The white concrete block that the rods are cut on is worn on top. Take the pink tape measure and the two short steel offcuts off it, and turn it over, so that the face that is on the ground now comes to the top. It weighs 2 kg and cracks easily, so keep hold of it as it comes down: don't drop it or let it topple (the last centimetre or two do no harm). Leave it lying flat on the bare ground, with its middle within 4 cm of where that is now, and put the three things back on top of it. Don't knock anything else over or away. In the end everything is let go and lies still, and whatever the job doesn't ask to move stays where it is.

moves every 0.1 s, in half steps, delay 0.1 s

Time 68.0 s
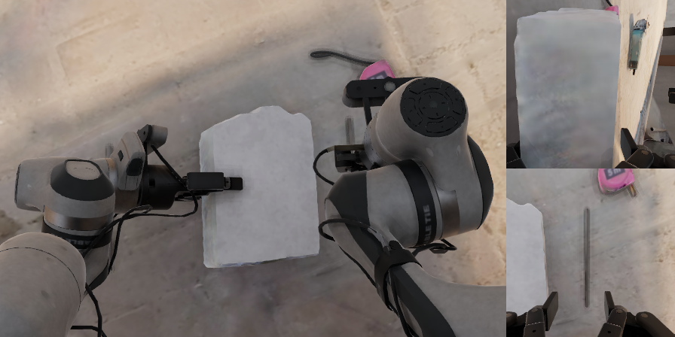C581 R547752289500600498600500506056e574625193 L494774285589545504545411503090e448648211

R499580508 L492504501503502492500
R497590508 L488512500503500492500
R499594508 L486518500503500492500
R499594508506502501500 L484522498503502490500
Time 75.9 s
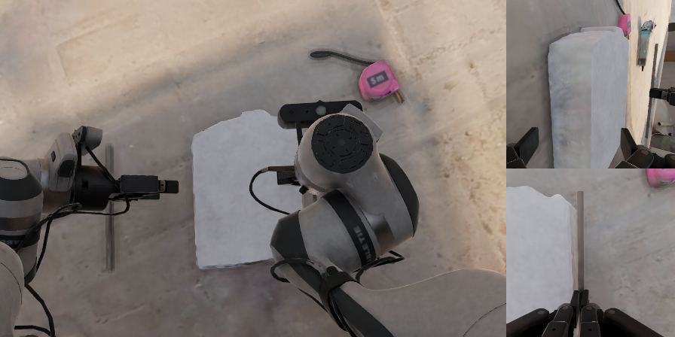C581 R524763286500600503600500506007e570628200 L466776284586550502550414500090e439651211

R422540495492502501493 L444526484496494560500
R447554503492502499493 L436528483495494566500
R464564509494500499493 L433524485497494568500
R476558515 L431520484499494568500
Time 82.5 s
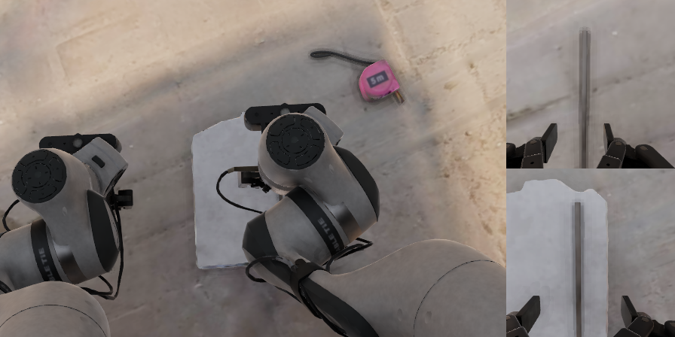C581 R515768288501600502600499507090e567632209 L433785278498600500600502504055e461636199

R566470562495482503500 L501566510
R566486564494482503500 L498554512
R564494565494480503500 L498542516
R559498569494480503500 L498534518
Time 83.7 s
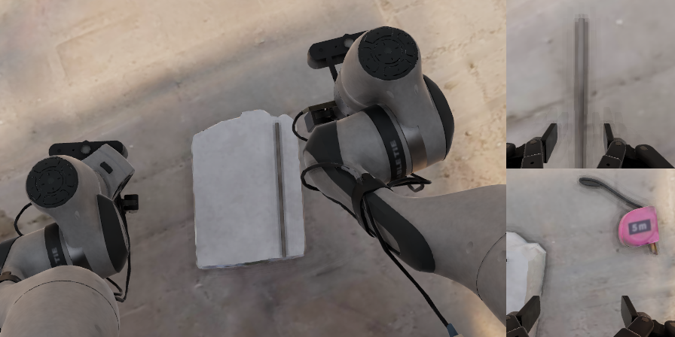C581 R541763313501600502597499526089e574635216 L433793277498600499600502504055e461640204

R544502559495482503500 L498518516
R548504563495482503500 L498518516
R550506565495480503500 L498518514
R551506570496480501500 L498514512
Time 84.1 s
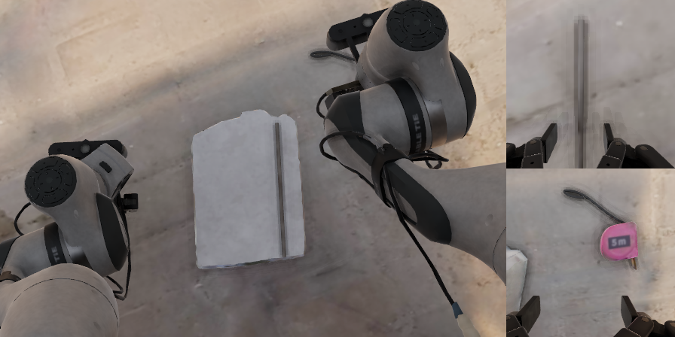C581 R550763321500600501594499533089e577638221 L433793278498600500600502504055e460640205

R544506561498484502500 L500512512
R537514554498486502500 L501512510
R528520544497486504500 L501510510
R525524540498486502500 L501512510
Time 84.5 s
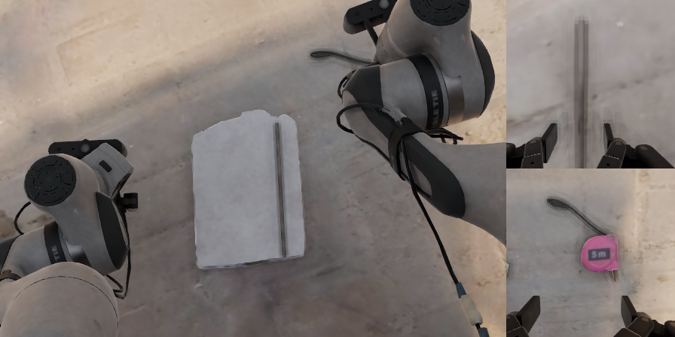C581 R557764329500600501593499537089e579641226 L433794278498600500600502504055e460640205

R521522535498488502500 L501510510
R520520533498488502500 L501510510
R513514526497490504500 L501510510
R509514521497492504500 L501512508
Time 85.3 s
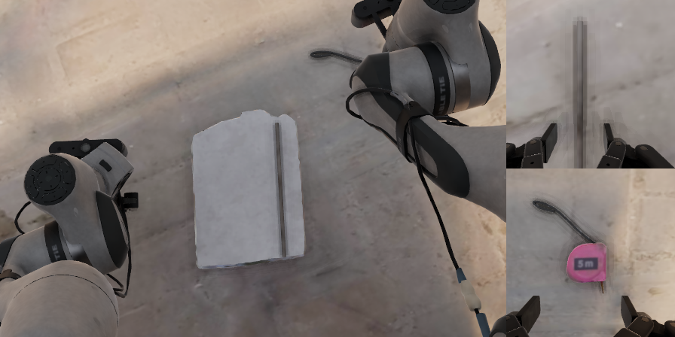C581 R560769333501600500591500541089e580645230 L433794278499600500600501504055e460641205

R504512515500494502500 L499508506
R502506514500494502500 L499508506
R502502512500494502500 L499506504
R500502512500494502500 L499506506
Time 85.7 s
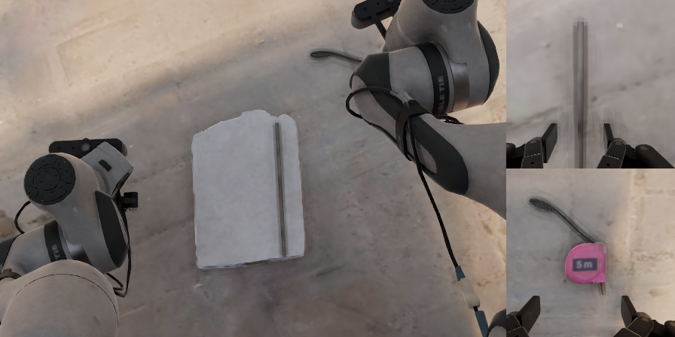C581 R561771333501600500591500541089e580646231 L433794278499600500600501504055e460641206

R500502512500494502500 L499506506
R500502512500494502500 L501506506
R500502512500494502500 L501506504
R500502512500494502500 L501506504
R501502510 L499506504
R501502506 L499506504
L499506504
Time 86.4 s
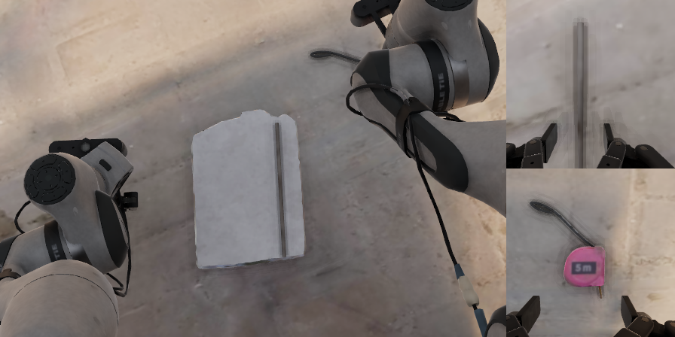C581 R561771335500600500590500543089e580647232 L433794278499600500600501504055e460641206

L499506504
L499506504
R497498495 L499506504
R497498495 L499506504
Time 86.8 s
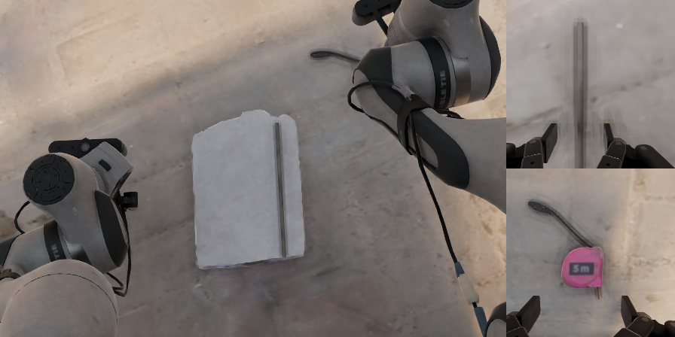C581 R561771335500600500590500544089e581647232 L433794279499600500600501504055e460641206

R496498497 L501504504
R496498497
R496498497
R496498497
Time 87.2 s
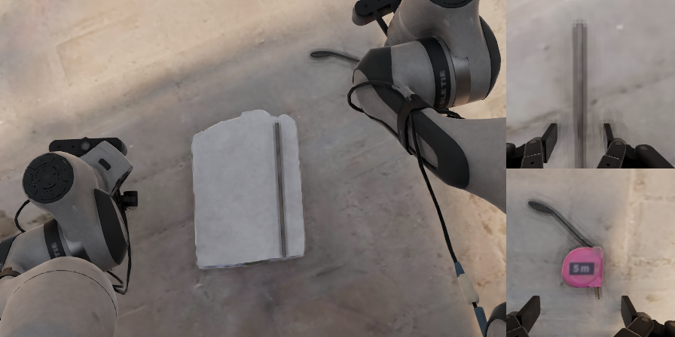C581 R561771335500600500590500544089e581647232 L433795279500600500600500503055e460642207

R496498497
R496498497
R496500497
R498500498
hold
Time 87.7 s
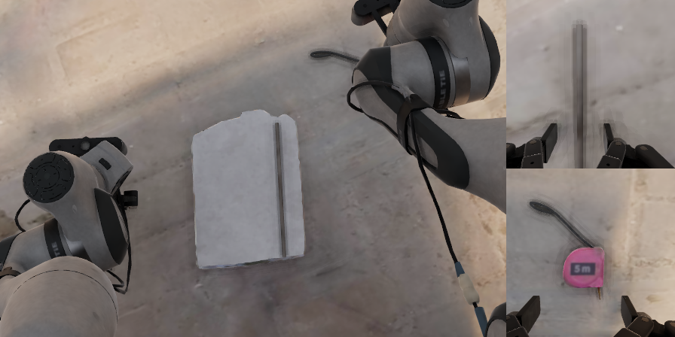C581 R561771335500600500590500544089e581647232 L433795279500600500600500503055e460642207

hold
L500498498498500500460
L500498498498500500460
L500498498498500500460
L500498498498500500460
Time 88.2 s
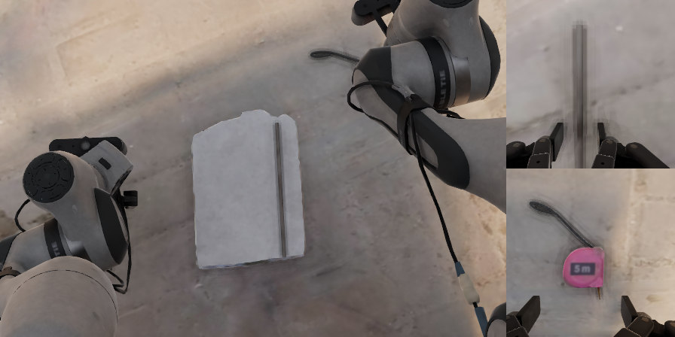C581 R561771335500600500590500544089e581647232 L433795279500600500600500503037e460642207

L500500498498500500469
L501500496498500500479
L501500496498500500489
L501500496498500500494
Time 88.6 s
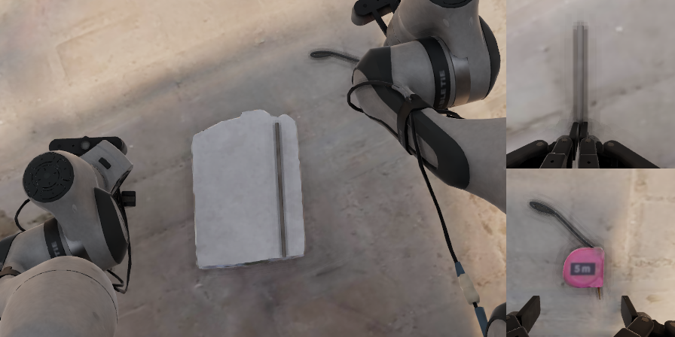C581 R561771335500600500590500544089e581647232 L433795279500600500600500503007e460642207

L501500496498500500494
L501500496498500500494
hold
hold
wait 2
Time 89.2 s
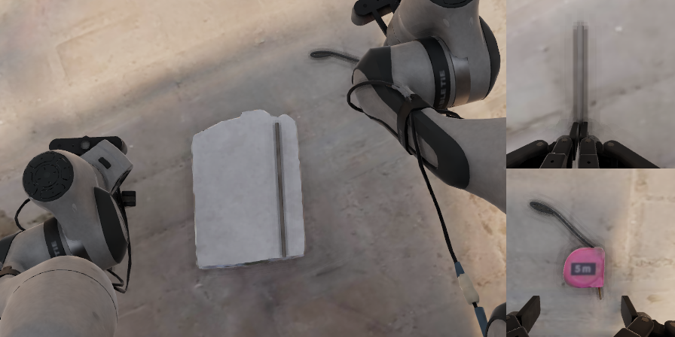C581 R561771335500600499590501543089e581647232 L433795279500600500600500503007e460642207

R498508500 L499484496
R498514502 L499468496
R495530505 L503440496
R492544511 L508410499
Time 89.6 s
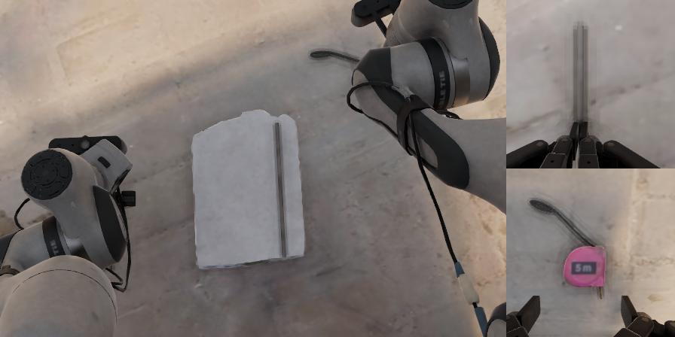C581 R561772334500600499590501544089e581648233 L433794279501600498600499503007e460641206

R492548515 L510398501
R491552521504498501500 L518388502
R490554527 L522386499
R490554531506498501500 L527386494
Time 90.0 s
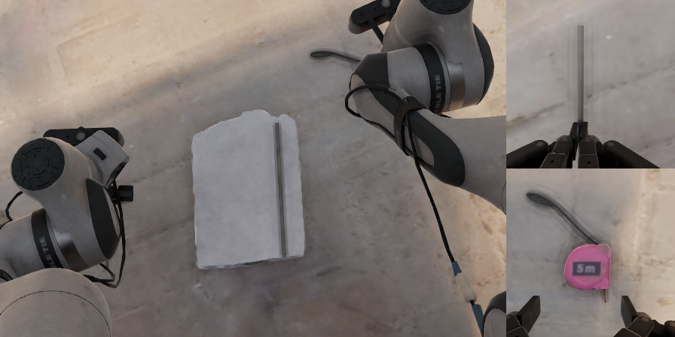C581 R560779333499600497590503543089e581651235 L435781281501600498600499502007e461636198

R491556533506498499500 L543396494
R493558533506498499500 L559406494
R496550532506498497500 L557426494504496503494
R498544532506498497500 L572452494504496503494
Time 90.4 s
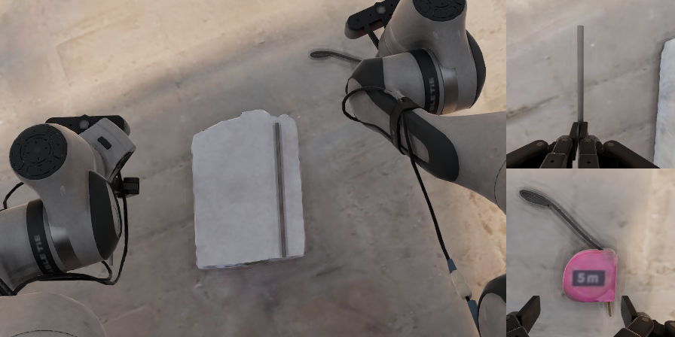C581 R559785333497600496590504543089e581654238 L441769282501600498600499502007e462631191

R502540531507498495500 L581472495
R504536531509498495500 L589484496
R504532529509498495500 L597490497
R504526527509498493500 L597492499
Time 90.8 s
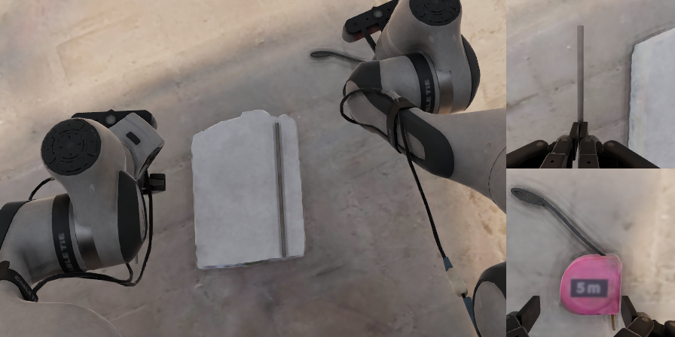C581 R559791333496600496590505543089e581657240 L454765282502600498600498503007e464630187

R504522527507496493500 L597492501
R504516527507496493500 L566492501503498505494
R504512527507498493500 L566494503503498505494
R506510527507498493500 L570496506503496505494
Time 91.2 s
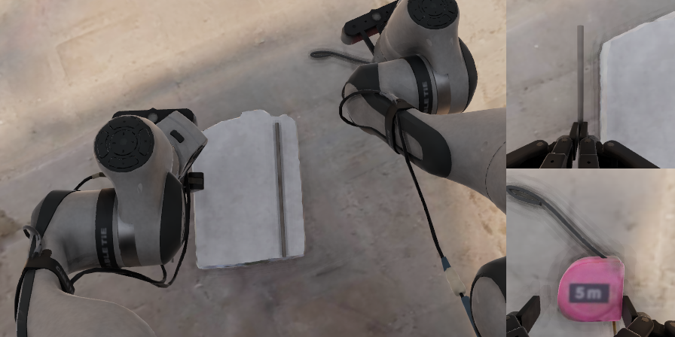C581 R558793333496600496590505543089e581658241 L467766282501600498600499502007e467630187

R506508527507498493500 L578498509503496505494
R506508527507498493500 L573510512503496505494
R507508525507498493500 L561518514
R507508525507498493500 L544524516504498503494
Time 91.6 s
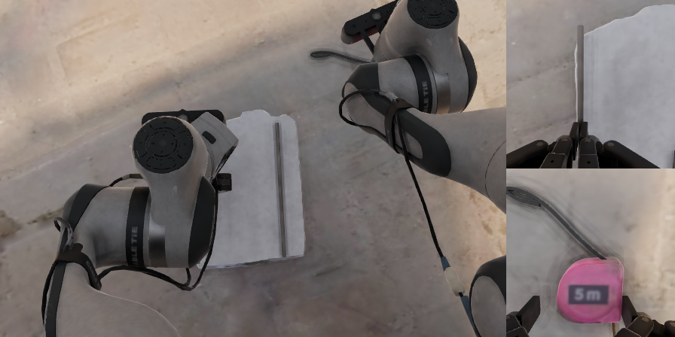C581 R558793334496600496590505543089e581658241 L477766282501600497600499503007e469630187

R505508525507498493500 L524530519506498503494
R505508525507498493500 L511532522506498503494
R505508525507498493500 L507530521508496503494
R507508525507498493500 L505526521508496503494
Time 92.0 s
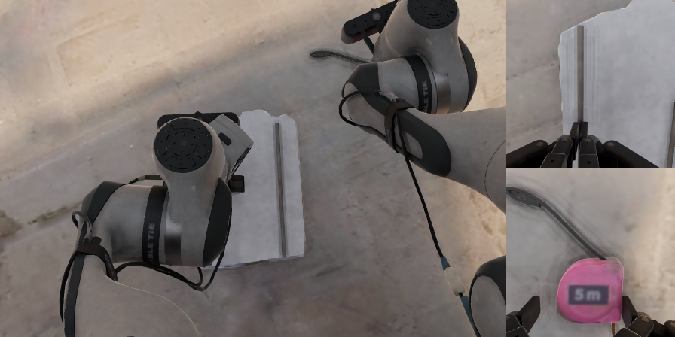C581 R558793334496600496590505543089e581658241 L481771281501600496600500503007e471631190

R507508523507498493500 L507522521508496501494
R503508521507498495500 L507520519508498501494
R503506519505498495500 L507520519508498501494
R504506517505500497500 L509518519508498501494
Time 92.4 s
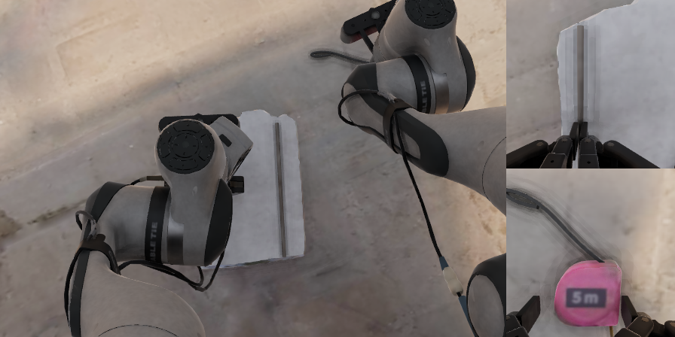C581 R559793335497600497590504544089e581659241 L481774282500600496600500503007e471632192

R504504517505500497500 L507512519508498501494
R504504515505500497500 L508506517508498501494
R504504515505500497500 L508502517508498501494
R504504515505500497500 L508500517508498501494
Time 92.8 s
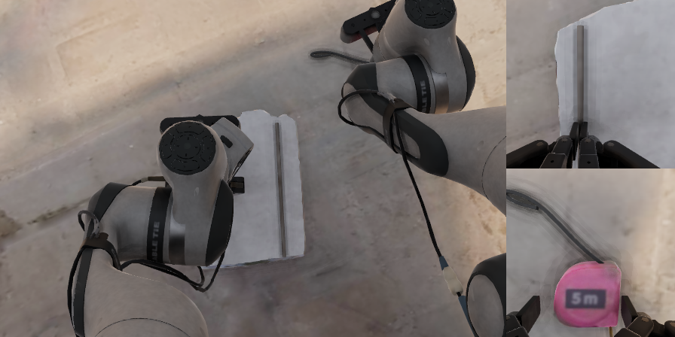C581 R559793335497600497590504544089e581659242 L481775282500600496600500503007e472633193

R504504515505500497500 L508500517508498501494
R504504515505500497500 L508500517508498501494
R502506512 L508500517508498501494
R501504510 L506500513
R499504506 L503502508
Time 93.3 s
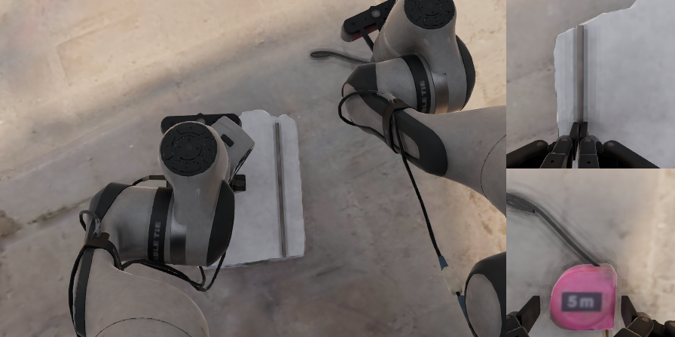C581 R559793336498600499590502544089e580659242 L482775284500600499600500504007e472633193

R499502504 L501502504
hold
hold
hold
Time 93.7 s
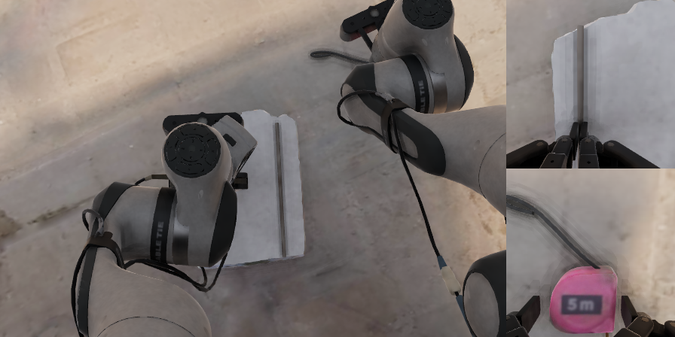C581 R559794337499600499590502544089e580660242 L482775284500600500600500504007e472633194

hold
R500500500500500498460 L498500500500500500520
R500500500500500500460 L498500500500500500520
R500500500500500500460 L498500500500500500518
R500500500500500500460 L498500500498500500509
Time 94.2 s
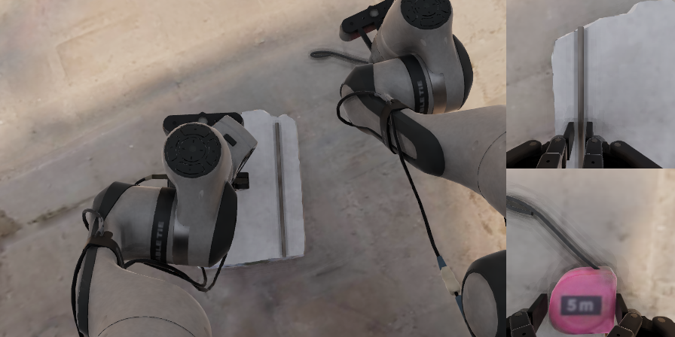C581 R559794337499600499590501544072e580660242 L482775284500600500600500504022e472633194

R500500498500500500460
R498500498500500500460
R498500498500500500460
hold
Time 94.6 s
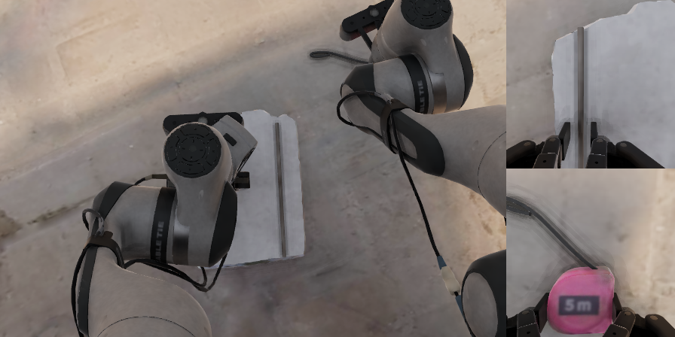C581 R559793337499600500590501544068e580660242 L482775284499600500600501504026e472633194

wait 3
R498484498 L498484498
R498470498 L498468498
R495432495500506500490 L484438496
R493394491500510500490 L473410492
R490372483498518500490 L448406485
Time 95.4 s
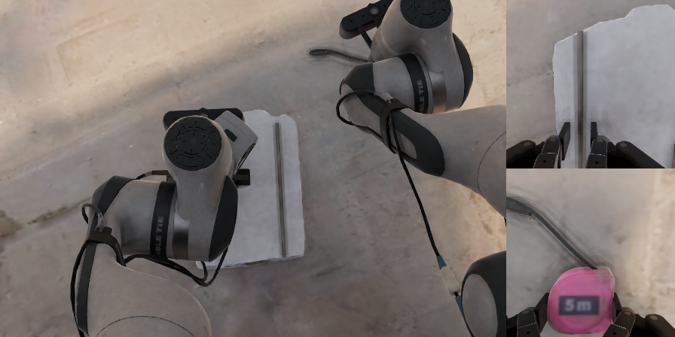C581 R559791338499600501590500543068e579658241 L482773285499600498600501504026e472633193

R486366468496522501490 L430412480
R482370457494526503490 L421426475
R475390444494528503490 L413442470
R471406435492528503490 L410454465
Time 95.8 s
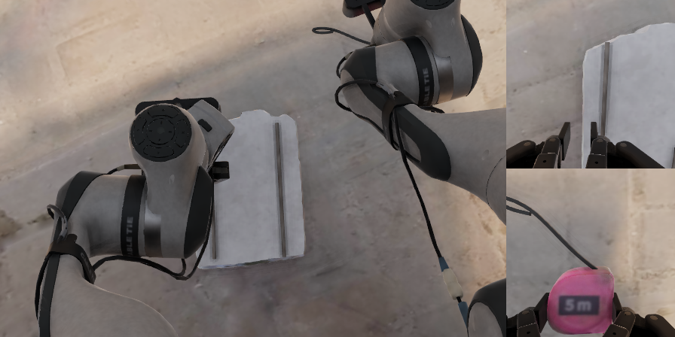C581 R557774339500600503594499534068e578651235 L473761286499600499600501506026e468629186

R467418431492528503490 L408458463
R476440438492520503490 L434468465
R467456431494520503490 L436468465
R458468422494520503490 L434466465502506498500
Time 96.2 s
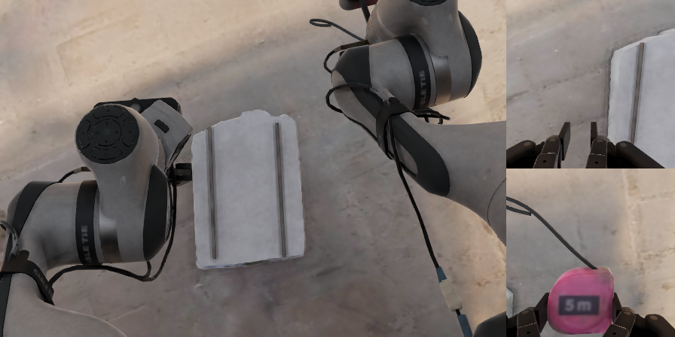C581 R552764335500600503598499522068e576645229 L459756284499600498600501507026e465628182

R448472412494522503490 L422464465502506498500
R458476426494516501490 L440470467
R454478423496518501490 L436468467
R450480420495518503490 L434466467
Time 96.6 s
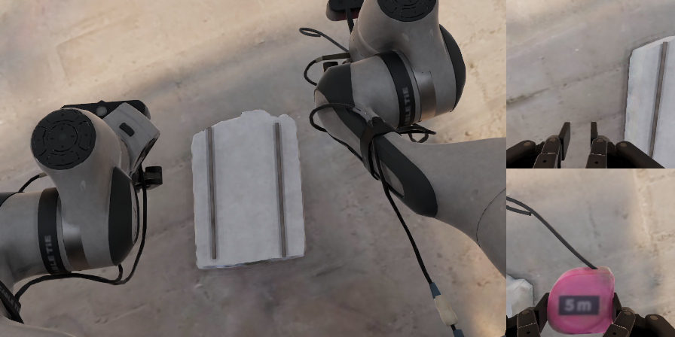C581 R544762327501600501599499512068e573641224 L448752282499600499600501507026e462627179

R444484411497522504490 L424464467
R456486427497516504490 L442470470
R452486425499516504490 L441468472
R448484422499518504490 L441468476
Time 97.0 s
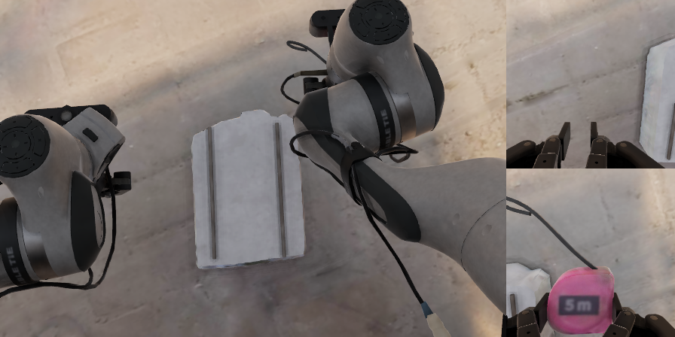C581 R536762319501600500600499504068e571638220 L437749279499600499600501507026e460626176

R439486415499522504490 L433464477
R453486429497516504490 L450470481
R452486427497516504490 L460474482
R450486424499518504490 L474478484
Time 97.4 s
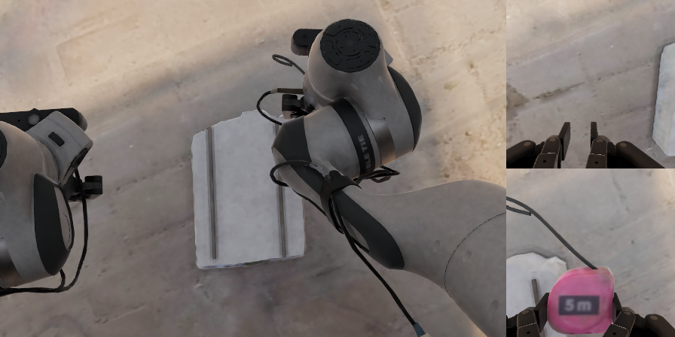C581 R528762312501600501600499497068e569636217 L429746278499600499600501507026e459626175

R441486417499522504490 L476480485
R455486431499516504490 L482484485
R454486427497516504490 L490486486
R452486425497518504490 L496488487
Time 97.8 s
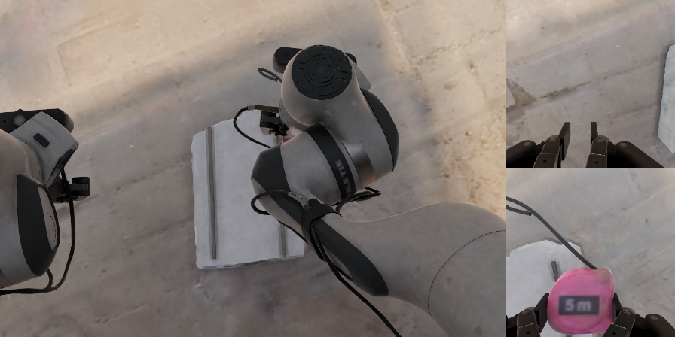C581 R519762303501600501599499488068e566634213 L425744277499600499600501507026e458625174

R445488418497522504490 L502490488
R457488431500516502490 L501490490
R455488429500516502490 L501490490
R454488427500518502490 L501490490
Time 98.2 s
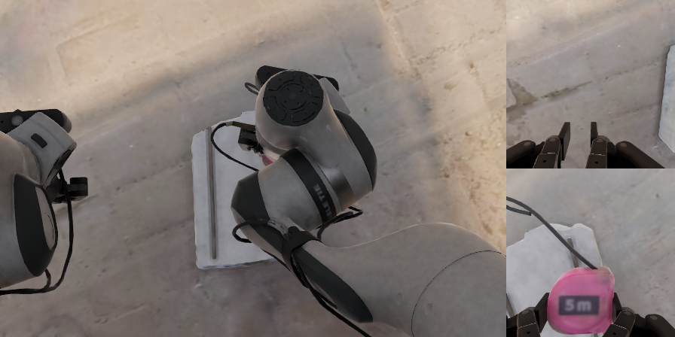C581 R511762296501600501598500480068e565633210 L425744277499600499600501506026e458625174

R446488420498520502490 L502490488
R461488434498516502490 L502490488
R459498434498516502490 L501490490
R461506434498518502490 L501492490
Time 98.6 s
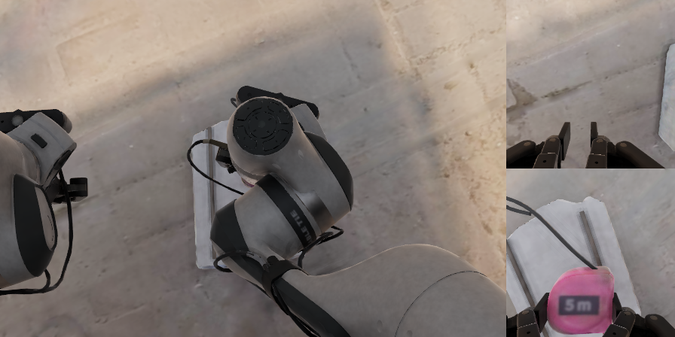C581 R502762287501600501596500471068e562632207 L425744277499600499600501506026e458625174

R468510441498516502490 L501494490
R477524450498512502490 L501494490
R487534462500508502490 L501494490
R494540471500506502490 L501494490
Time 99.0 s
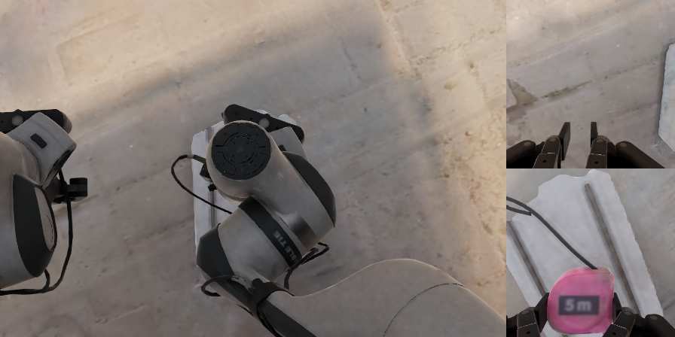C581 R497764281500600501594500465068e561632206 L425744277499600499600501505026e458625174

R501542480 L501496492
R504538486 L501498492
R505530491 L501500492
R507524493 L503502492
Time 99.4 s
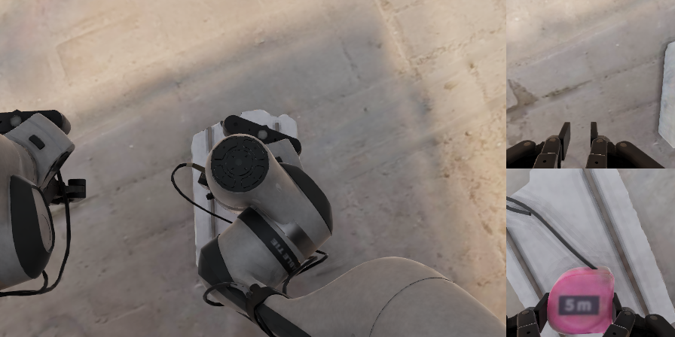C581 R496770279499600501593501464068e559633208 L425743277500600499600500504026e458625173

R507520493 L503504494
R509518493 L503504494
R509518493 L503504494
R509516493 L503504494
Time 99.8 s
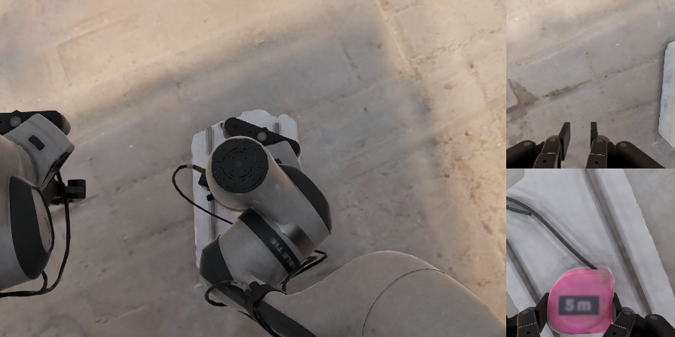C581 R496773279499600501593501464068e559635210 L425743276500600499600500504026e458625173

R509512493 L503504494
R509506493 L503504496
R509502493
R509500493
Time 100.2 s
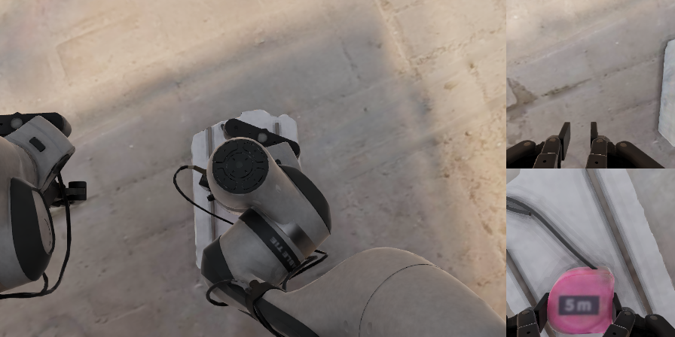C581 R496775279499600501593501463068e558635211 L425743276500600499600500504026e458625173

R509498493
R507498493
R507498493
R505496495
R505496495
R505496495
R505496495
R505496495
R505496495
